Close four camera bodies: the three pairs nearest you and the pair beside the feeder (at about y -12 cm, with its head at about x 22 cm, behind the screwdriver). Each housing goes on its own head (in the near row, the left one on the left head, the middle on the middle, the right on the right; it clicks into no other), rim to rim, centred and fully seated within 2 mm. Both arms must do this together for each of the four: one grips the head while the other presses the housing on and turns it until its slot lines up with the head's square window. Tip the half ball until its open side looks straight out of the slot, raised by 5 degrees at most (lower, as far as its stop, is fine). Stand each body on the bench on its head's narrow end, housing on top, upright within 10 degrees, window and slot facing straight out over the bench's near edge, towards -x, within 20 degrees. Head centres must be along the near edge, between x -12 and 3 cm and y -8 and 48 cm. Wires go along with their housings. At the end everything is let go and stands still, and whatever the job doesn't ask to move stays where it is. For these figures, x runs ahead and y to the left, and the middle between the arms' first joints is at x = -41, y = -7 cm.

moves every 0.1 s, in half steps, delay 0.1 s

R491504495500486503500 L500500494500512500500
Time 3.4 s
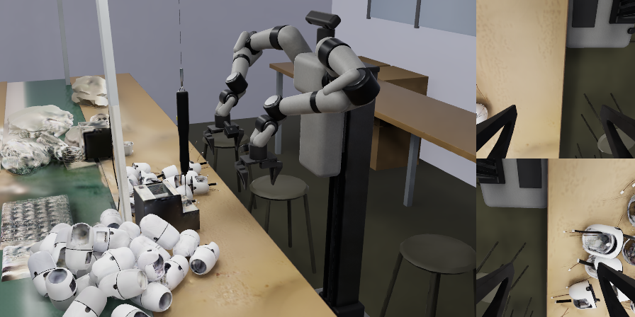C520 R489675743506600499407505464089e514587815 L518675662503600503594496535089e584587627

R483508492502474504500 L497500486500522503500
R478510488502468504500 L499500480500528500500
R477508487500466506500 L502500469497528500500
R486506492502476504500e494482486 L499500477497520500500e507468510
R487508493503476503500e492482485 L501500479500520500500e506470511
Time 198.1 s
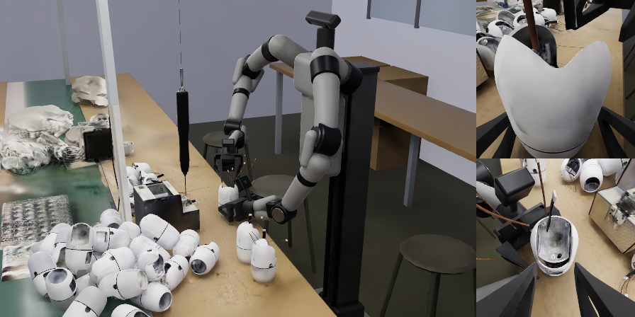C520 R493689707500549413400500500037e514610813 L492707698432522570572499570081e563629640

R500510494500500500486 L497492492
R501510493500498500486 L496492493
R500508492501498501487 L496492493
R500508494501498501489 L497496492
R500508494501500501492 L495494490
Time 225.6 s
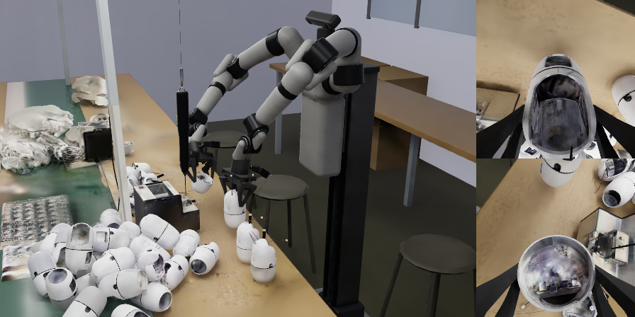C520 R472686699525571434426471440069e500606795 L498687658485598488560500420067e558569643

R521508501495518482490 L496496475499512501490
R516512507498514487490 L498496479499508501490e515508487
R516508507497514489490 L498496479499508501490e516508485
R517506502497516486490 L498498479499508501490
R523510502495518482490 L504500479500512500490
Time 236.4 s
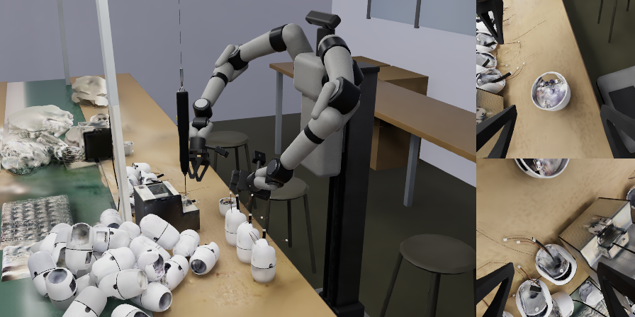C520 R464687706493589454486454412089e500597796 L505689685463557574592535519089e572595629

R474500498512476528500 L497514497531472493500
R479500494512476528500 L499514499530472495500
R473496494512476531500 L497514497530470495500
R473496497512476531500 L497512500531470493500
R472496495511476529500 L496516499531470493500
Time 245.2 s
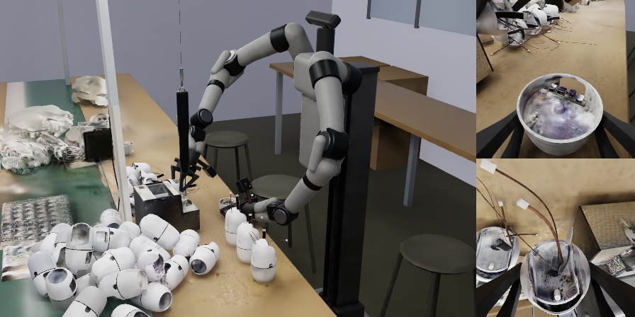C520 R449693701463585463546482413067e496600784 L492709696431523569571499571068e569632639

R509476514501508490490
R509472514500510489490
R506470511500510489490
R503480511501506493490
R512488511498512485490
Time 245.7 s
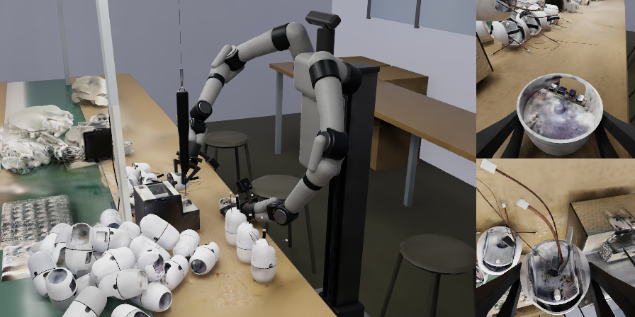C520 R452687702468587464539477411067e497596787 L492709696431523569571499571068e569632639

R522490512495520473490
R526492510492524468490
R527498512493522466490
R532506513495522465490
R530504512493524466490
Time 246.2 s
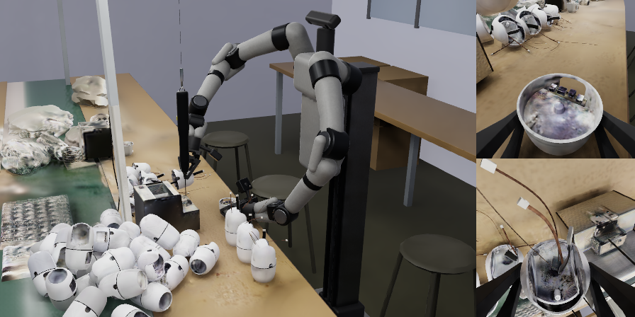C520 R457684702483591461518464408067e498595790 L492709696431523569571499571068e569632639

R529502510493524466490
R529502510493524466490
R530502509493522466490
R531502510493522466490
R531502510493522466490
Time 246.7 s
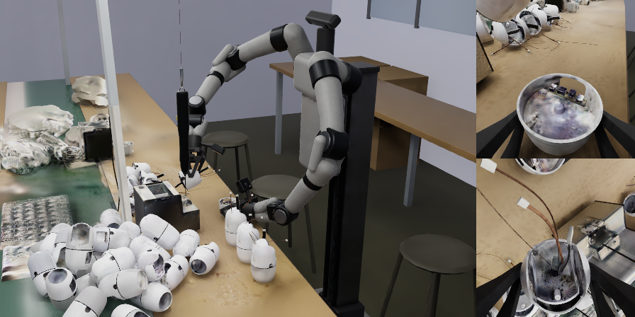C520 R463684703500590456488456411067e499597793 L492709696431523569571499571068e569632639

R531500507493522466490
R530500509493522466490
R530498509493522466490
R530500509493524466490
R529500508493524466490
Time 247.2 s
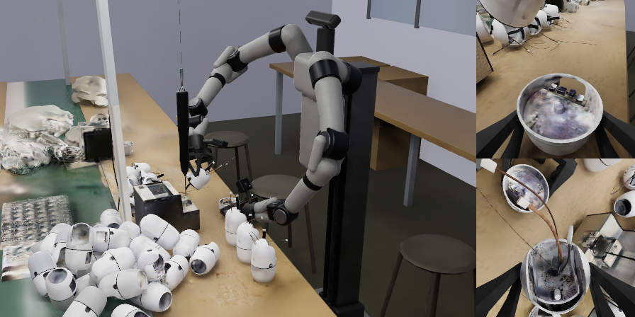C520 R470683703516583447459457420067e500599796 L492709696431523569571499571068e569632639

R529500508493522466490
R527500509493522466490
R529500510493524466490
R530500509493524466490
R530500509492522468490
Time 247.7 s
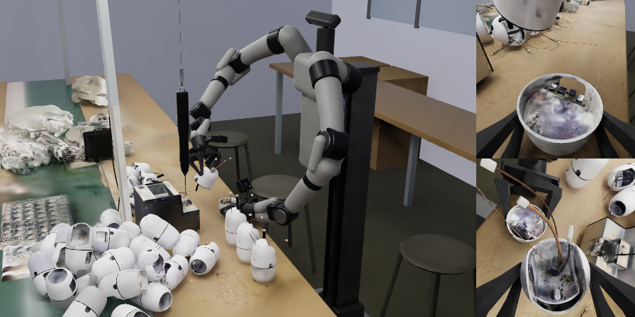C520 R477682704527573437433466433067e502601800 L492709696431523569571499571068e569632639

R530500506492522468490
R530500506493524466490
R530498506492524465490
R530500506490524466490
R528500505492524468490
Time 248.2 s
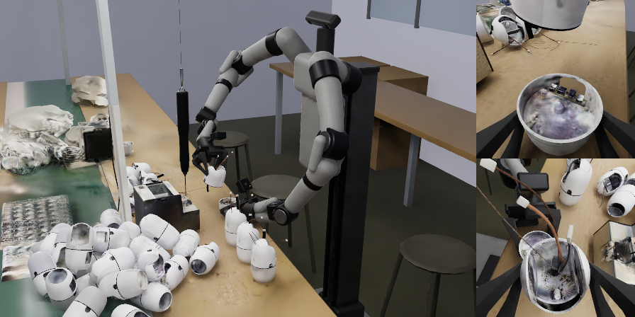C520 R483681704532559426415483450067e505603804 L492709696431523569571499571068e569632639

R531500496493520469490
R528500491493518472490
R525502488494516478490
R521506487498510487490
R516506482500504494490
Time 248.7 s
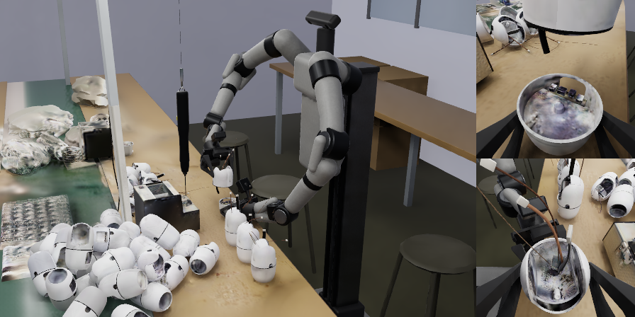C520 R489681702531547418407500464067e507606806 L492709696431523569571499571068e569632639

R512502478
R516500474498500496490
R515504478
R513504480498502496490
R514502483
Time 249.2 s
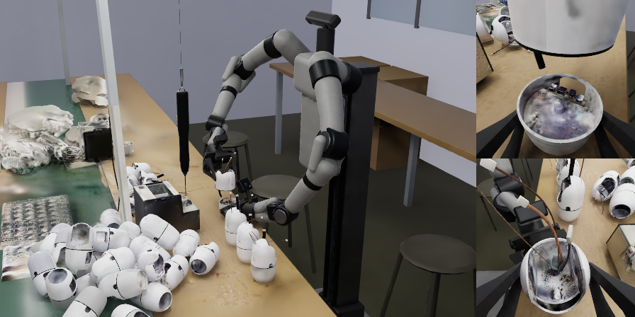C520 R491682697531547417406501466067e506608804 L492709696431523569571499571068e569632639

R514504485
R512502487498502496490
R510504490
R508508494
R506510497
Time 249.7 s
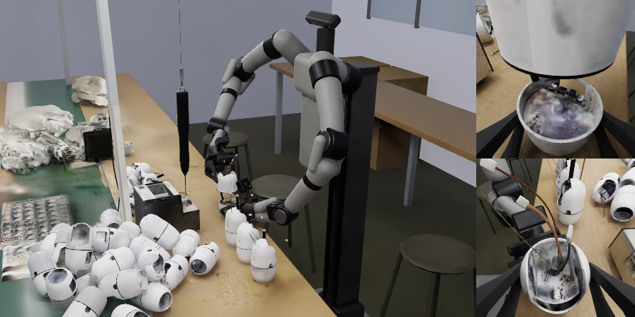C520 R493683695531546416406502467067e506610803 L492709696431523569571499571068e569632639

R503512497
R501512499
R503512497
R503512497
R501512499
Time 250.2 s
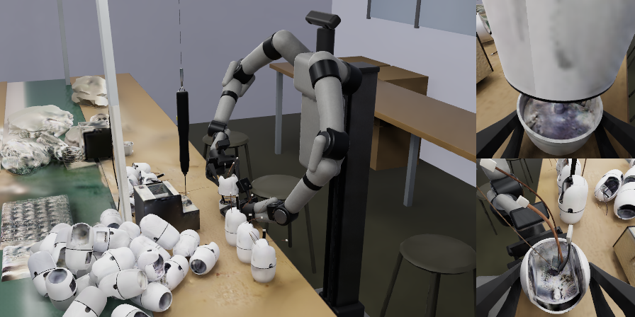C520 R493686694531546417406504467067e505612802 L492709696431523569571499571068e569632639

R501510499
R500508497
R501508496
R501506496
R501502496
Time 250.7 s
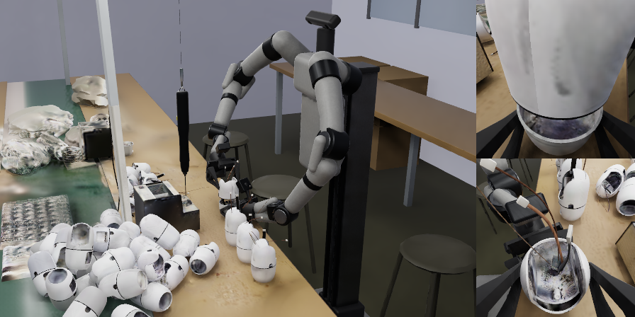C520 R494688694531546417406504467067e505614801 L492709696431523569571499571068e569632639

hold
hold
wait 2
R500506500
R500514500497500500490
R501512501
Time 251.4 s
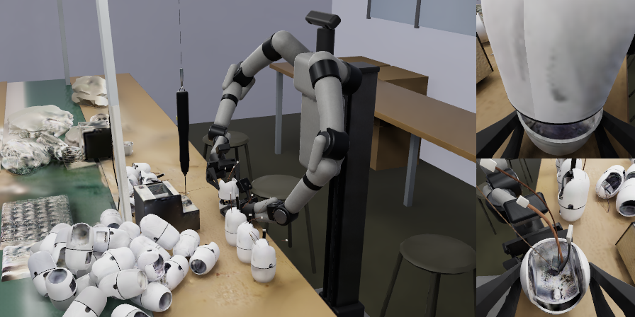C520 R493689693531546416406503467067e505615801 L492709696431523569571499571068e569632639

R504512501
R504510498
R501512499
R501514501
R504520504
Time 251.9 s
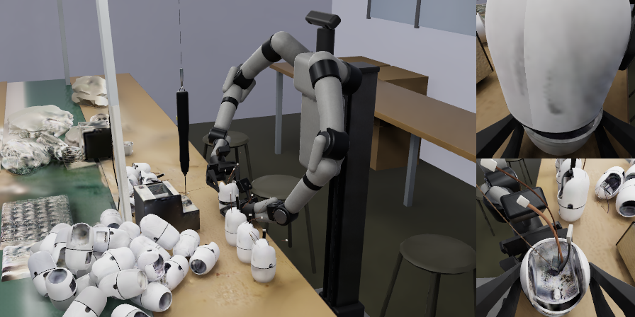C520 R493691693530544415406502467067e506617800 L492709696431523569571499571068e569632639

R504524507
R504524507
R504520507 L502500504
R506516508 L503500503
R507518510 L503498503
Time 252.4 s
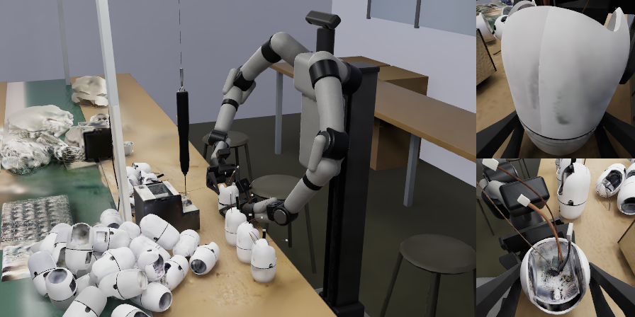C520 R494693693530544415406502467067e506618800 L492709695431523568570500571068e568631638

R506518511 L503500503
R505512510
R505512510
R504510507503504497490
R503508506503510497490
R503506503501520499490
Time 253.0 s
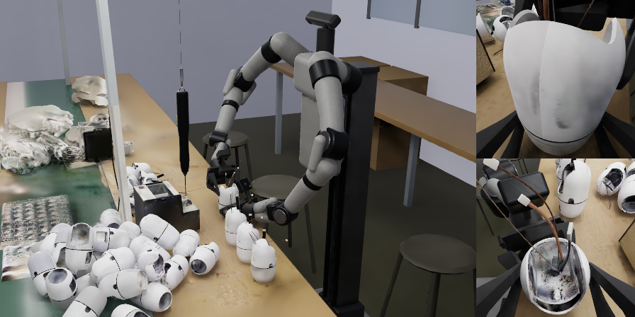C520 R494694693529543415405502468067e506619800 L492709696431523569571500571068e568632638

R500506503503526497490
R499504501503522497490
R497504500503518497490
R497504500504512498490
R499504501504506498490
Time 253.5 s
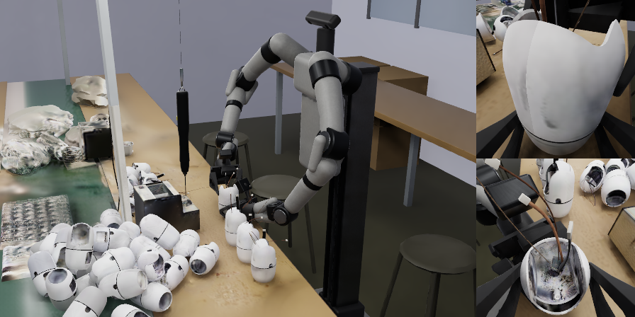C520 R493694693516543411401502484067e508619802 L492709695431523569570500571068e568631638

hold
R500502503
R500504503
R499504504
hold
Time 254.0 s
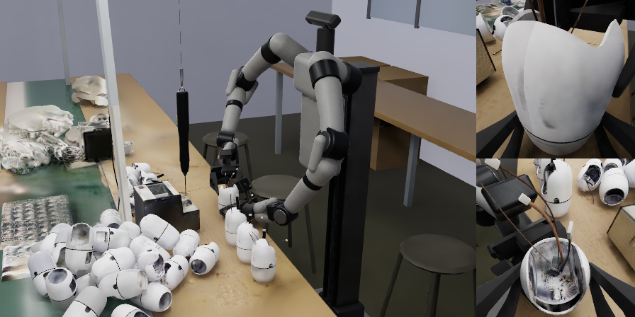C520 R493694693514544411401503485067e508619802 L492709695431523569570500571068e569631638

hold
hold
R501502501500500500521
R501502501500500500521
R500500500500500500517
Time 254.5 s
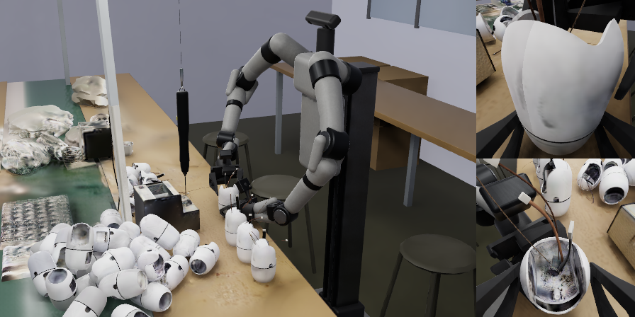C520 R493694693514544412401503486078e508619802 L492709695431523569571500571068e569631638

hold
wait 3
R499496504
R496492510
R495490517
R495486517
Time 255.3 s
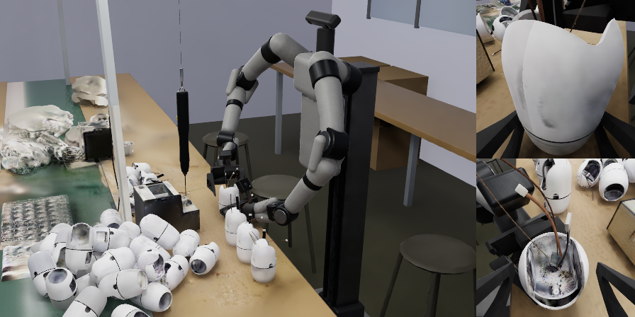C520 R493695695514545412401504486087e508618803 L492709696431523569571500571068e569631638

R496482519
R499482521
R499486518
R501488517
R500486514
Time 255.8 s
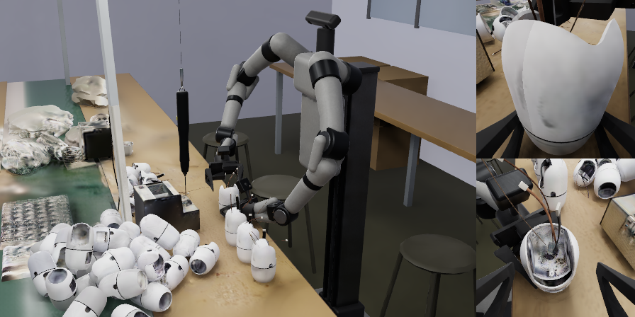C520 R491692699513545412401503487087e509615806 L492709696431523569571500571068e569631638

R500486514
R500486514
R502486513
R504490507
R502492504494492500500
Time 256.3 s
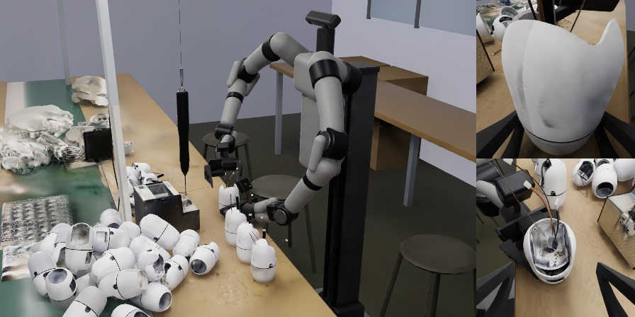C520 R490691703513546412401503487087e509612808 L492709696431523569571500571068e569631638

R502492504492486500500
R495498509492486500500
R499500507496490499500
R503502506496490499500
R503498503494488500500
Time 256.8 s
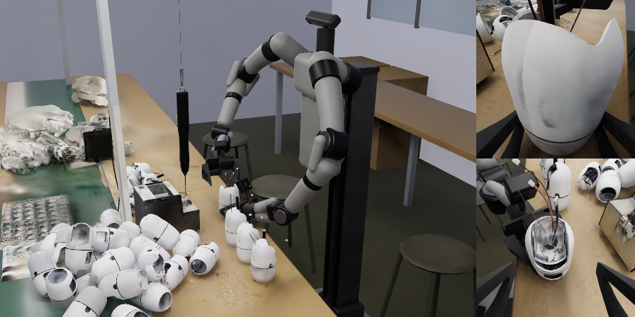C520 R489690705520542411402503479087e510612808 L492709696431523569571500571068e569631638

R499498504493488502500
R502498504493488502500
R502500504494488500500
R503500503496490499500
R503498503494490500500
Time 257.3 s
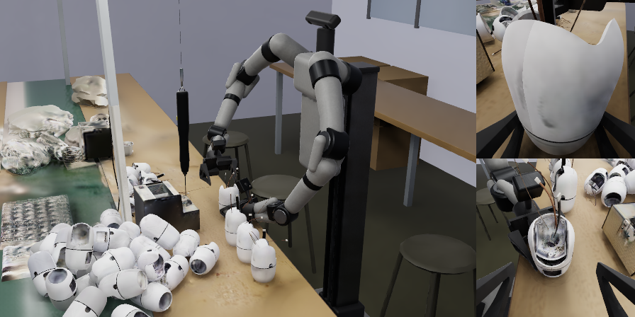C520 R488690707527538411404501472087e509614807 L492709696431523569571500571068e569631638

R503498503493488502500
R499498504494486500500
R502500504494488500500
R503498500494492500500
R507500498
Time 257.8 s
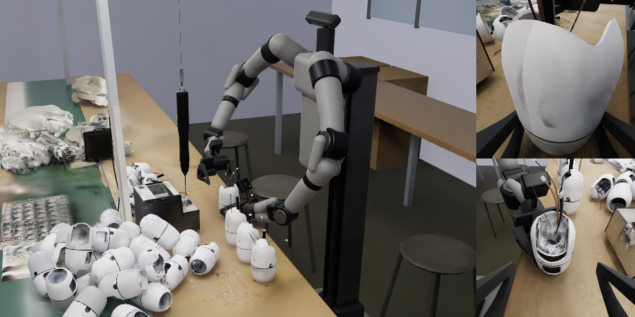C520 R487690709533535412407499464087e509616806 L492709696431523569571500571068e569631638

R506498497
R503496497
R503496497
R503498497
hold
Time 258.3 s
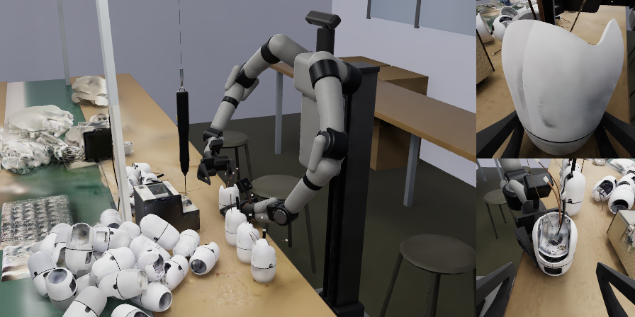C520 R488690708535534413407499463087e509616806 L492709696431523569571500571068e569632638

hold
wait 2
R503496500509504503493 L500500500500500500515
R506492500517508505493 L500500500500500500515
R504490498522510509486 L500498500500500500512
R494490503523512511486 L496496499
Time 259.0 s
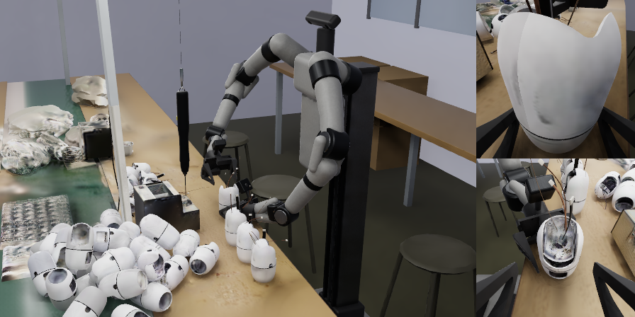C520 R490689707533539414406501465078e509614807 L493710696431523569571499571080e569632639

R497496500517508508486 L496496499
R501500496511506505486 L497496500
R500506497507504504486 L499492499
R504504496503502503486 L497488500
R498506496503502503486 L499486501
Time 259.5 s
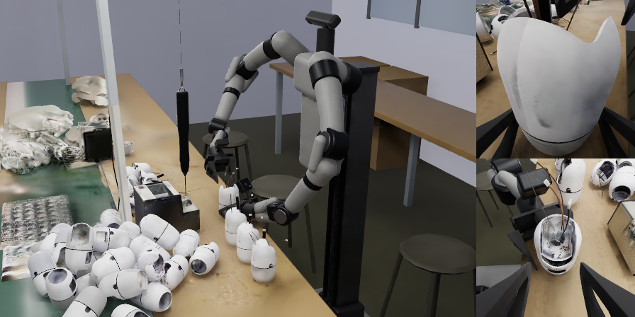C520 R490689706526549417405500470050e508609808 L492709697432523569571499570081e569631638

R500508497501502501486 L501492499
R503506494501500501486 L501492496
R500506494501500501486 L500490497
R498508496501502501486 L500490497
R499510499501502501486 L500490497
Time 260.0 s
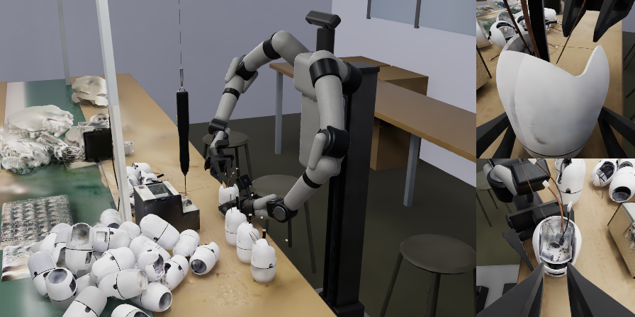C520 R491689705526549417405500469021e508609807 L492706697432523570572499570081e569630637

R500510500503502500489 L500494497
R500510497503502500492 L498492496
R500508497501502501495 L498492496
R500510497 L500490497
R499510499 L500490497
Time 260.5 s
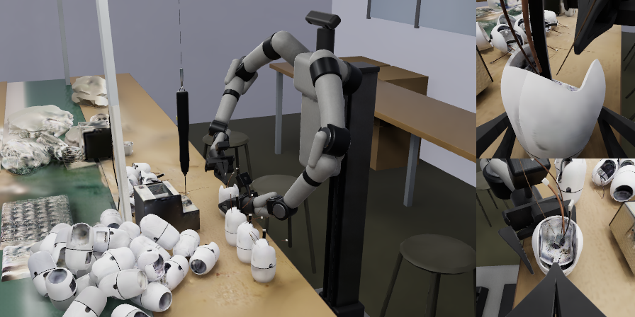C520 R491690704526550417405500470000e508610806 L492704697432523570572499570081e569628637

R499508499 L500494497
R499504499 L498496496
R497504500
R496504502
R496504502
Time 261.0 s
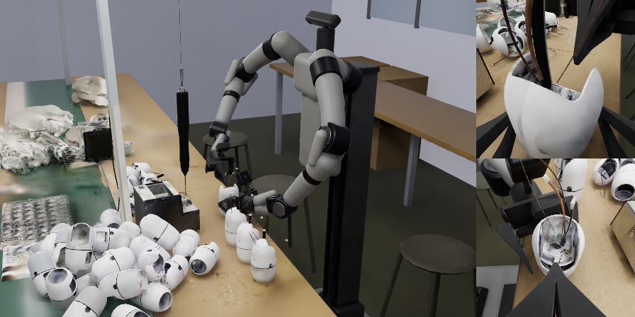C520 R491691704526550417405500470000e508611806 L492703697432523570572499570081e569627636

hold
hold
hold
hold
L500500500500500500493
L501500499500500500493
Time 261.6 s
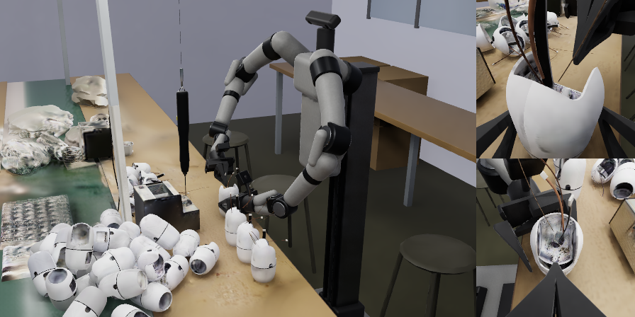C520 R491692704525550417404500470000e508611806 L492703697432523570571499570080e569627636

L500500500500500500486
L501500501500500500486
L501500501500500500486
L501500501500502500493
L501500501500502500493
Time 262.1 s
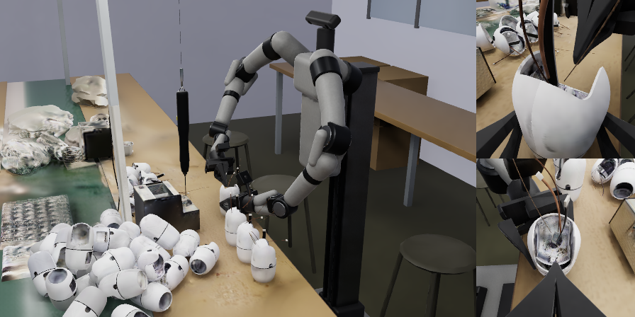C520 R491692704525550417404500470000e508611806 L492703697432523569571499570070e569627636

R501506493 L500500500499500501493
R504514487
R507516484
R505516483
R502516486
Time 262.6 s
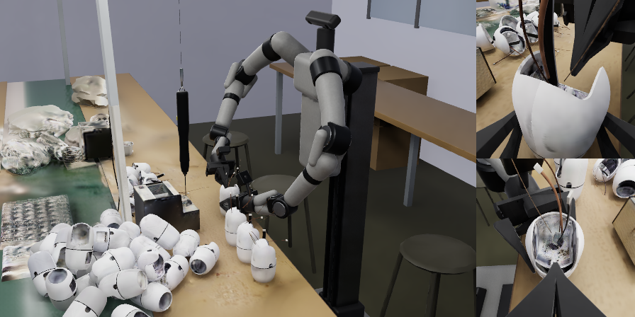C520 R492694702525550417404500470000e507614804 L492703697432523569571499570070e569627636

R502516486
R505514483
R505512480
R506506476
R506500476496500499500
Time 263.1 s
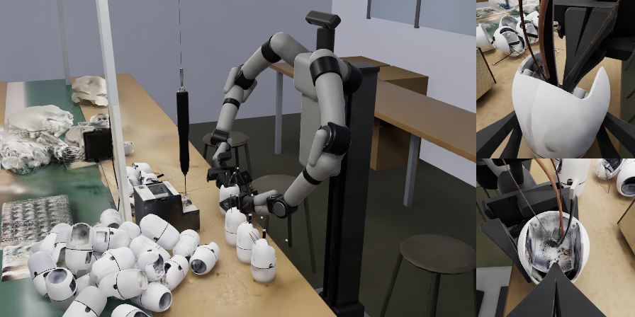C520 R493698698525550417404500471000e507618801 L492703697432523569571500570070e569627636

R509502476493500499500
R511502477491500497500
R512506476491500497500
R513508474490500496500
R513504477484498493500
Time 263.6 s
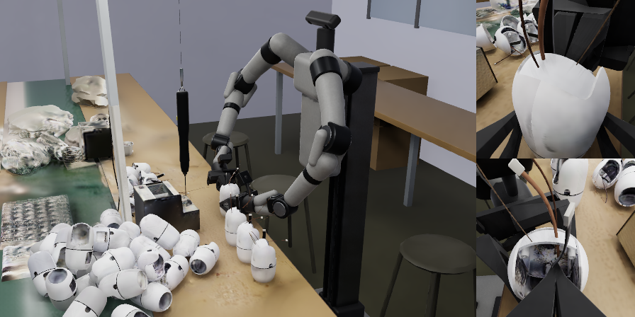C520 R493698692525545414404498471000e507622799 L492703696431523569571500571070e569627636

R514504483483498492500
R516498485481498491500 L502502504
R516490485481498491500 L500500506
R515490487488498492500 L502500507
R517492488494498495500 L502500507
